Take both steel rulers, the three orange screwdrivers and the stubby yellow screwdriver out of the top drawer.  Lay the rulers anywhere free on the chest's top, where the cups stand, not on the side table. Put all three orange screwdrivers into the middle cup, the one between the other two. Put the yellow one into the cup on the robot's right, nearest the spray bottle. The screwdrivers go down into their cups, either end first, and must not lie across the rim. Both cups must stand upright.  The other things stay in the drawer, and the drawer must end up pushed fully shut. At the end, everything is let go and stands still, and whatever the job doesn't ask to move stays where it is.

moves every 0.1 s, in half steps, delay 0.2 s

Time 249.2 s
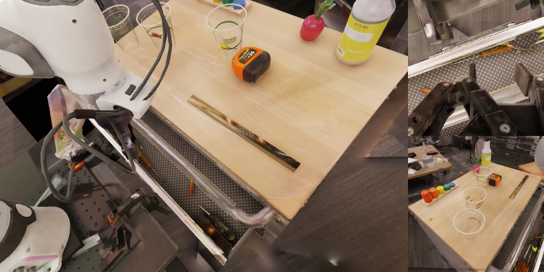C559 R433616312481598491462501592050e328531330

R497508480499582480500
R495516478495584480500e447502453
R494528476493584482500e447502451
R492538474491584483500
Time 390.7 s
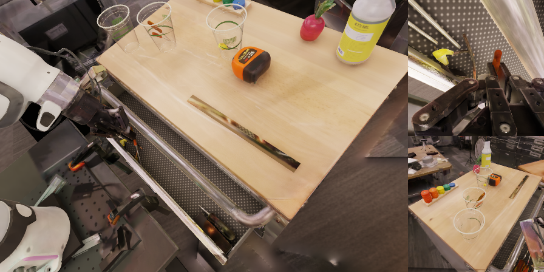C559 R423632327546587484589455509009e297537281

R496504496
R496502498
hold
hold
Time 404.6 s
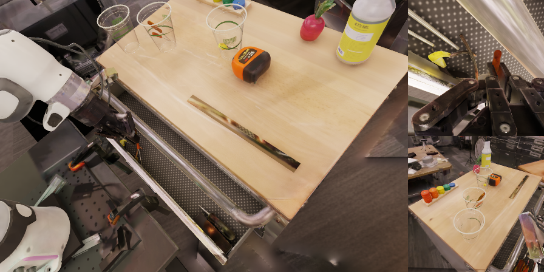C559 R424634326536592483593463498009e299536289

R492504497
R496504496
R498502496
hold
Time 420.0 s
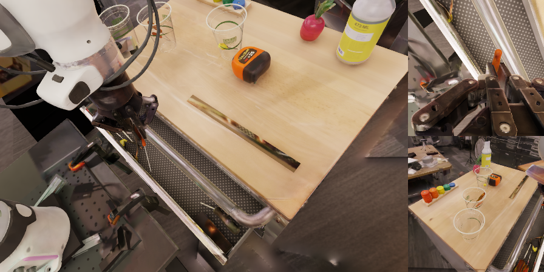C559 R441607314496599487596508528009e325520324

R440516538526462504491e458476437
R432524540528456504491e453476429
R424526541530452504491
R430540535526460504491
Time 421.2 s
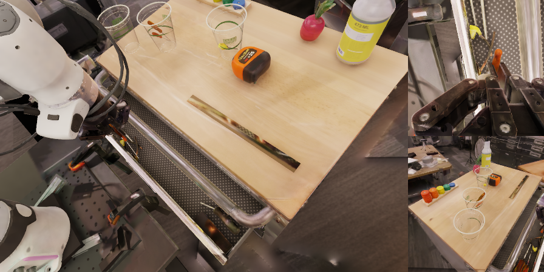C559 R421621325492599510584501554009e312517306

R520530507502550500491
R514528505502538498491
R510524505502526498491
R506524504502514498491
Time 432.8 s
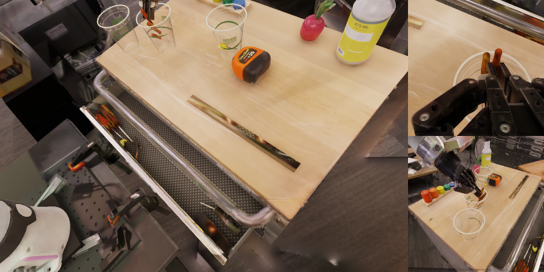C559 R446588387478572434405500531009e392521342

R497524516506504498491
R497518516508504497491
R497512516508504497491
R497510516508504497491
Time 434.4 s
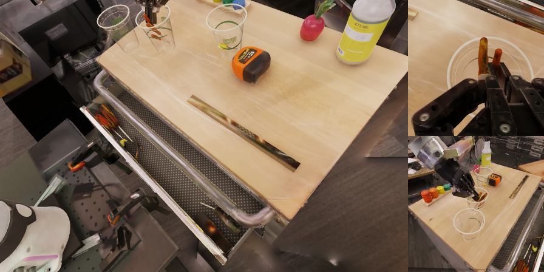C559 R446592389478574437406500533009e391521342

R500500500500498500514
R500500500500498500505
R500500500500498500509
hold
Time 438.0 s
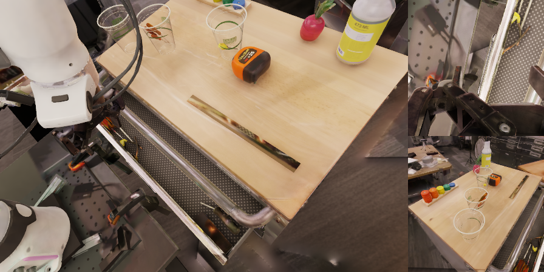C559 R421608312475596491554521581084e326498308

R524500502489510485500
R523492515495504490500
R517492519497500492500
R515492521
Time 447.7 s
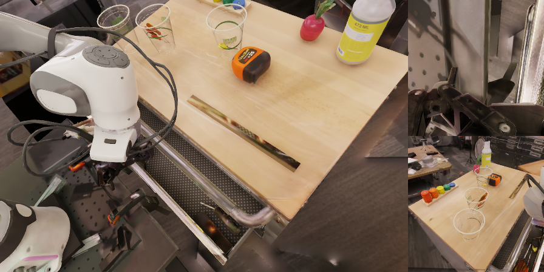C559 R419640299468589468564545562087e336521332

R506502494506494496500
R506502494506494496500
R506502494506494496500
R504502494504496498500
R500500494
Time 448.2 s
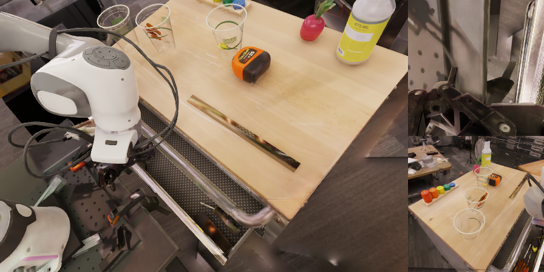C559 R420641299469590469564544563087e336521333

hold
hold
R496500500
R496500502
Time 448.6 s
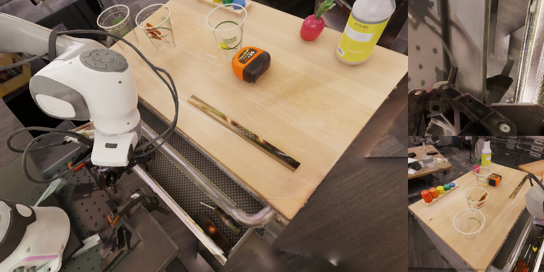C559 R421641298470591470563542565087e336521333

R496500502
R496500502
R496500502
R496500502
R496500502
R496500502
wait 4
R502500498
R506500494
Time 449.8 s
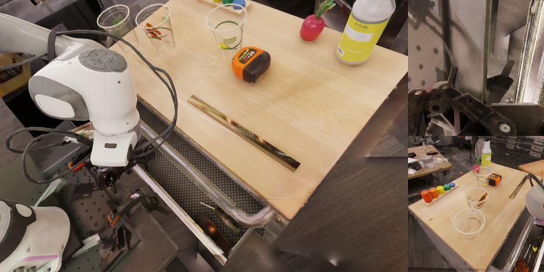C559 R421641298470591470563542565087e336521332

R509500491
R513500487
R517500485
R521500481
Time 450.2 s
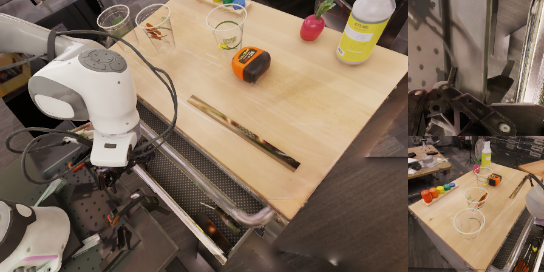C559 R420641298470591470563542565087e336521332

R523500480
R525500480
R527500480
R527500480
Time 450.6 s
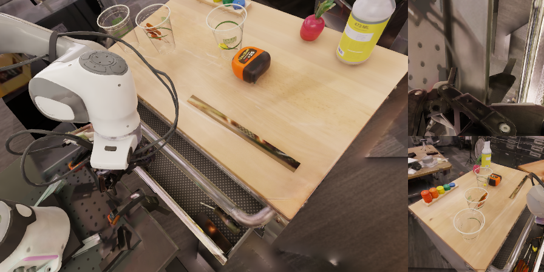C559 R421641297470591470564542564087e337521333

R525500484
R521500487
R519500491
R517500491
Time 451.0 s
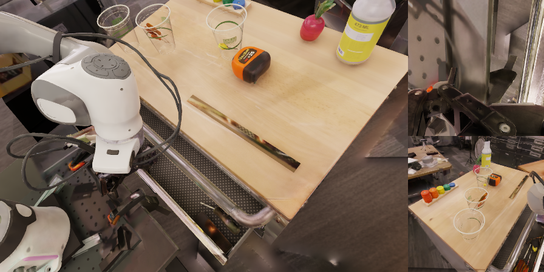C559 R422641295470591471564542564087e339521334

R518500493
R518500493
R516500493
R514500495
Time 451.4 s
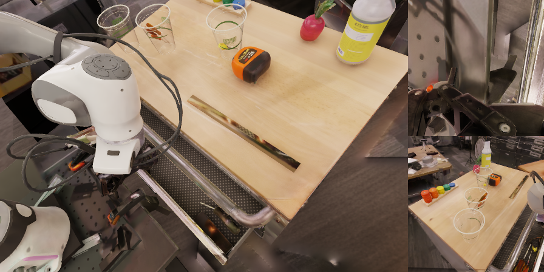C559 R423641295470591471564542564087e340521335

R512500497
R508500497
hold
hold
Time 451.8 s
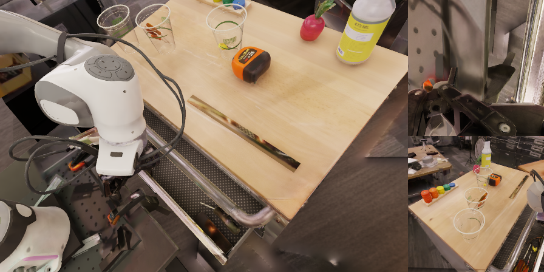C559 R425641294470591471564542565087e341522335

R496500498
R494498500
R494498500
R494498502
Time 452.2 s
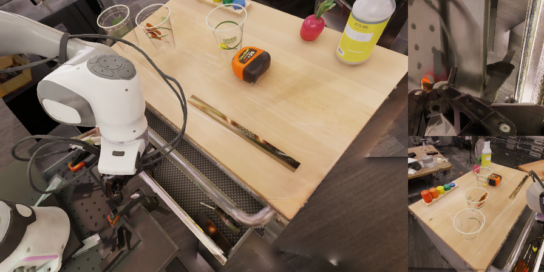C559 R425641294471591470563542565087e341523336

R494498502
R496498502
R496498502
hold
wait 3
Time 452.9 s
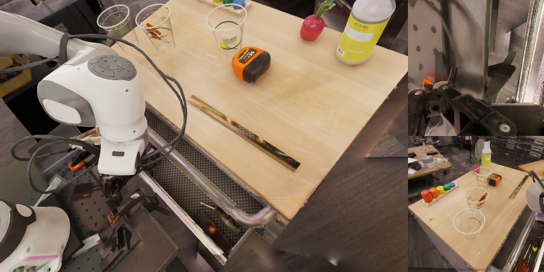C559 R425641294470590470563543565087e341523336

R500496502
R500492504502500498500
R493492510
R485494517
R475496520
R471498522
R471498522
R473498520
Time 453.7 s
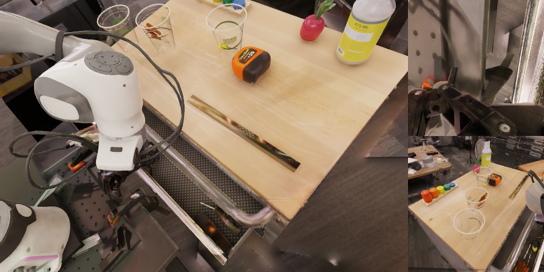C559 R424640296471591470562542566087e339523334

R475498518
R477498518
R477498518504504500500
R475498520504506500500
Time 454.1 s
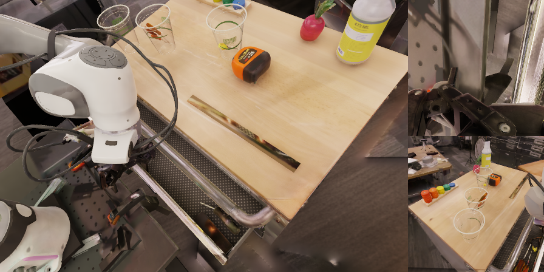C559 R421640299471590468562543566087e335523332

R477498518504506500500
R481498513506506500500
R485498509506504500500
R488500507506504500500
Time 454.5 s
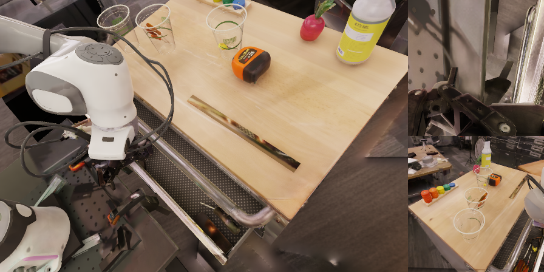C559 R419640300472590468562543565087e333522331

R488500507506506500500
R490500505506506500500
R490500507504504500500
R494502506
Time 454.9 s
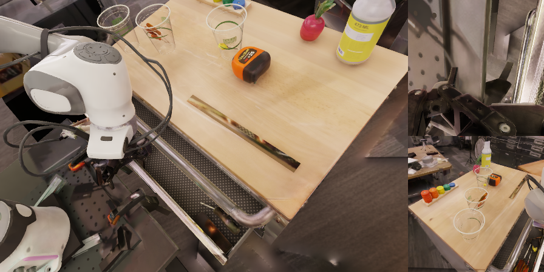C559 R419640301472590468563543565087e332522330

R498502504
R504502502
R506502500
R506502500
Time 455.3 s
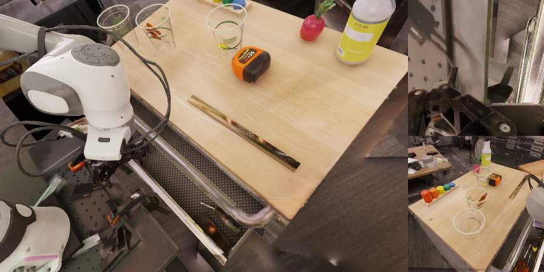C559 R417640301470591470563542565087e332519329

R504502498
hold
hold
R500504498
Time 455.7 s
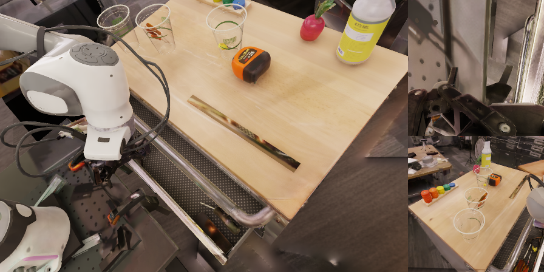C559 R418640301471591470564541565087e332519329

R498506498498500502500
R498508498
R498510496
R498512498496500504500
R500512498
R502512498
R504512500496500504500
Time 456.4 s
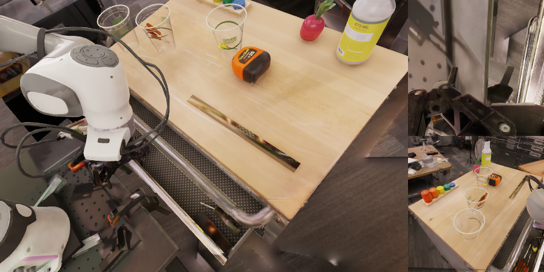C559 R417641301471591470563542565087e332519329

R504512500
R504512500
R504512500
R504512500
R504512500
R504512498
R502510496
R500500500500500500500
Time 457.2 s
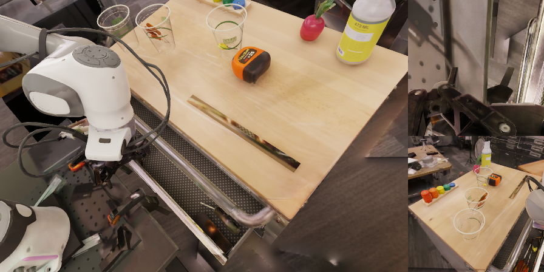C559 R417641301470591470563542565087e333519330

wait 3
R502500502500500498500
R502500502500502496500
R502502502
R504504502
R502506502
R502508500
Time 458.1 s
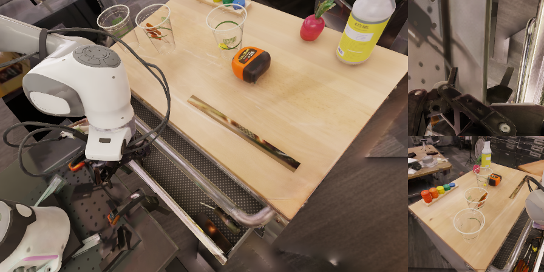C559 R417641302470591470564542564087e333519330

R502510498
R504508498
R506506498
R506504498
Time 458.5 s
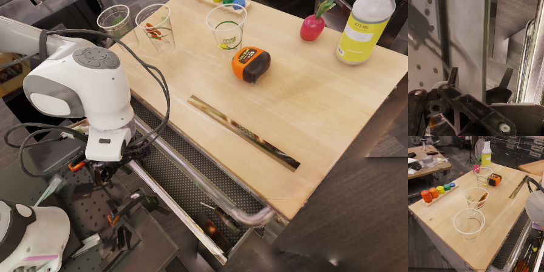C559 R416642302471591470564542564087e333520330

R506502498
R506502498
R506502498
R506502498
R506502498
R506500498
R506500498
hold
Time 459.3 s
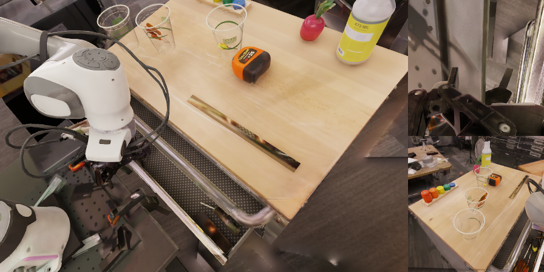C559 R417643302471591470564541564087e333520330

hold
hold
hold
hold
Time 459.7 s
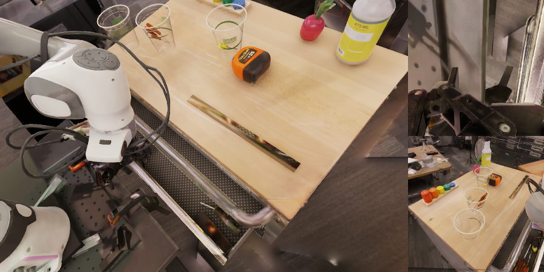C559 R417643301472591470565541564087e332521330

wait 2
R498500500500500504500
R496500498
R494500498
R492498497
R492498497498498504500
R490498497
R490498495
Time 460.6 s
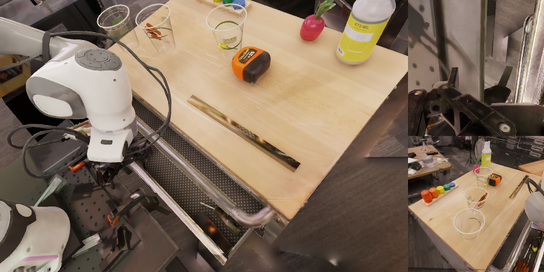C559 R417643301471591470565541564087e333521330

R490496495
R490496495
R490496493498500504500
R490494493
R489494491
R487494491496498504500
R487494489496498504500
R487494489496498504500
R487494489496498504500
R487494489496498504500
R487494489496498504500
R487494489496498504500
R487494489
R500500500500500500500
hold
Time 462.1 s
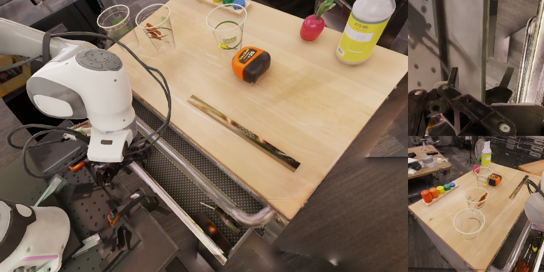C559 R417643301471591469564542564087e333521330

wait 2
R498498498
R498496496498500502500
R496496494
R493494492
R495492490498500504500
R495492488
R499492486
R501492482
R505492480
R507492478
R510492473
R512492473
R512492471
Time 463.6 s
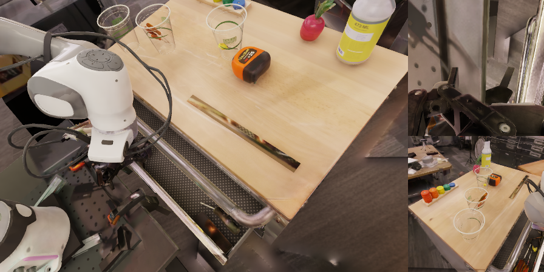C559 R417643301470590469564543564087e334521331

R512492471
R512492471
R512492471
R510494473
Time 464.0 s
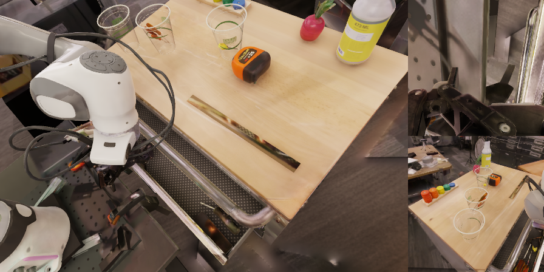C559 R419643300470590469564543564087e335521332

R506494476
R505494480
R503494480
R503494480
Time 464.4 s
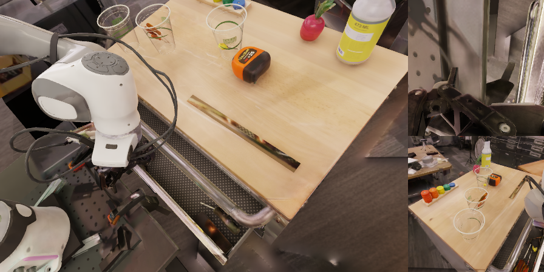C559 R420643299470590470564543564087e336522333

R503494482
R503494482
R501494482
R501494484
R499494484
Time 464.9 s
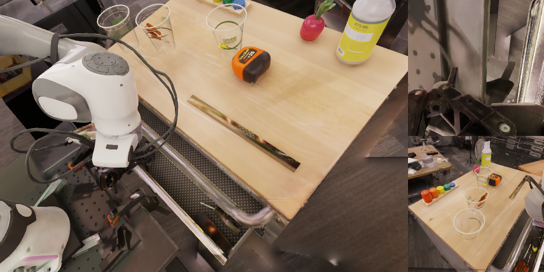C559 R420643298470590469564543564087e336522333

R499494484
R499494484
R503494480
R507494478
R510494473
R512494471
R514494471
R514494471
R514496471
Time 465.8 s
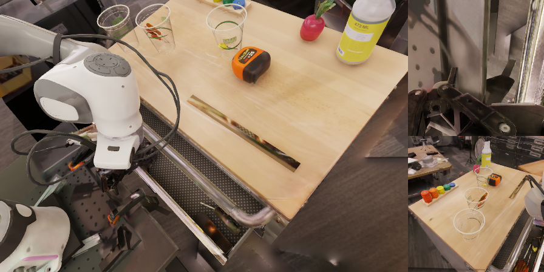C559 R421643297470590469564543564087e338523334

R514496471
R514496471
R514496471
R510498473
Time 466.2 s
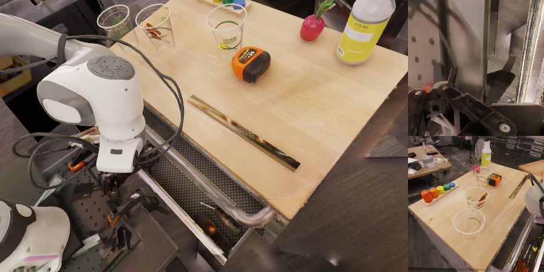C559 R423643295469590470564543564087e340523335

R507498478
R503498480
R501498482
R501498482
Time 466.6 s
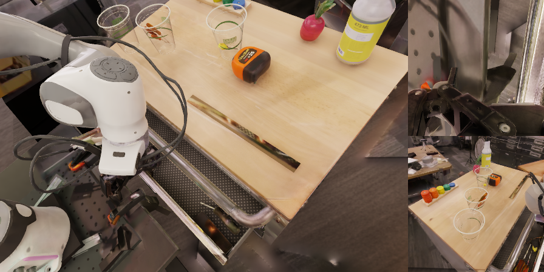C559 R424642294469590470564543564087e341524336

R501498482
R501498482
R501498482
R501498484
R501498484
R501498484
R501498484
R501498488
R502500494
R502500498500500498500
R502502502
R497502508
R489502517
R483502523
R476502530
R470502536
R468502536
R470502534
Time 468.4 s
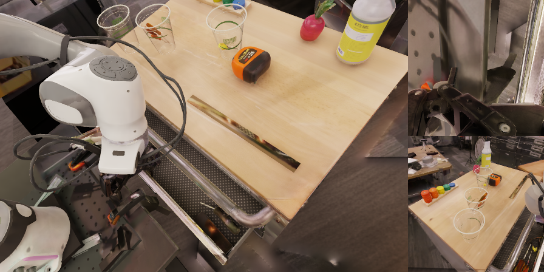C559 R424642295470590469563543564087e340524336

R472502532
R474502532
R474500532
R476500530504504498500
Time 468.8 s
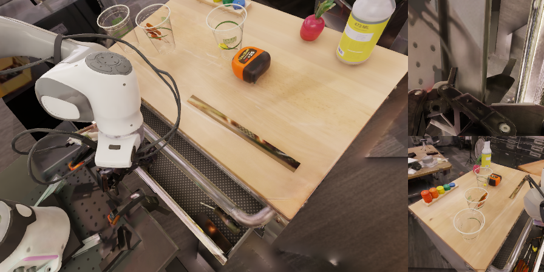C559 R421643297470590468563544564087e336524334

R476500526
R477500520502504500500
R479500517
R479500517
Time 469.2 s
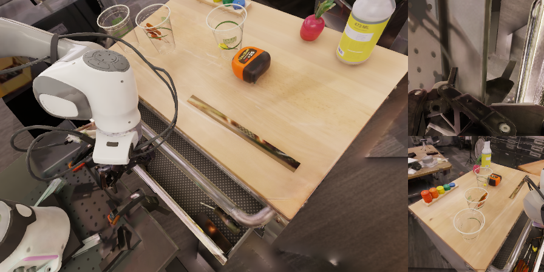C559 R420643298470590467563544564087e335524333

R481500517
R481500517
R481500517
R481500517
R481500517
R485500513
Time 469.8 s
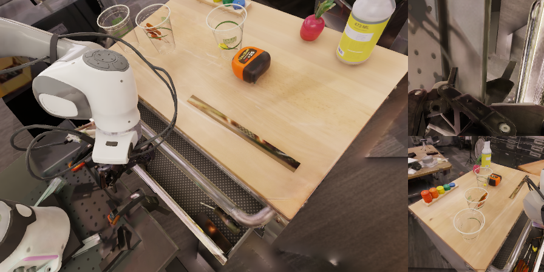C559 R420643299470590467563544564087e334524332

R490498507
hold
R502498496
R504498494
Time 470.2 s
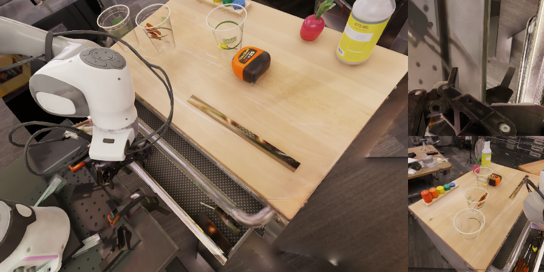C559 R417643301469590468563544564087e334522331

R504498494
R504498494
R501498492
R501498492
R501498490
R499498490498500500500
R499496488
R497496488
R497496486
